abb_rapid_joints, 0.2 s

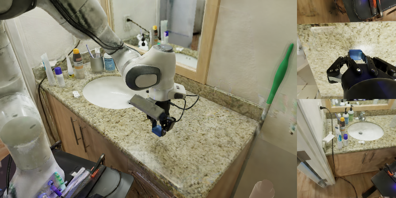R joints -31 -1 -18 -144 -1 143 -25, 298 -345 65, -2 1 -100, 41 91 0, 49. Camera -312 -538 650, 77 30 -56, 36 -93 0
MoveAbsJ [-31.4,-1.3,-17.7,-144.3,-1.0,142.5,-25.0], vmax, fine, tool0;
g_MoveTo 48.9;

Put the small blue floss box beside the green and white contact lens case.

MoveAbsJ [-29.3,-5.9,-15.6,-149.4,-2.1,144.4,-23.8], vmax, fine, tool0;
g_MoveTo 9.1;
